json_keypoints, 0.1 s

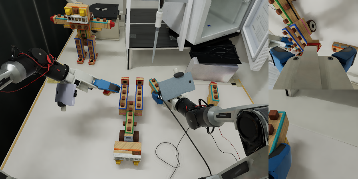R 408 -170 70, 82 31 -48, 37 -93 4, 29. L 364 55 130, 15 -66 -74, 52 69 -51, 29. Camera -136 -16 705, 66 -5 -75, -3 -100 5
{"right": {"points": [309.5, -207.2, 126.9, 399.1, -147.2, 68.7, 417.2, -192.5, 70.5]}, "left": {"points": [345.8, 134.0, 218.7, 376.7, 71.9, 117.8, 351.3, 38.3, 142.4]}}

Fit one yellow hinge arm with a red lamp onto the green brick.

{"right": {"points": [314.9, -206.3, 154.7, 412.2, -155.6, 105.1, 420.8, -173.4, 107.8]}, "left": {"points": [342.4, 136.6, 236.7, 364.9, 57.5, 148.7, 356.5, 44.1, 160.9]}}
